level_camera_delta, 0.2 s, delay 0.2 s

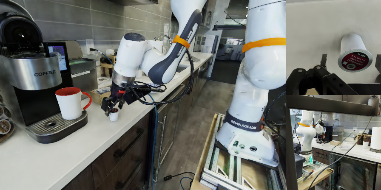R -115 333 550, -26 94 21, -59 1 -81, 76. Camera 376, 2 41 91, 100 -6 0

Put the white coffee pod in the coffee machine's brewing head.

R499499497499500501499
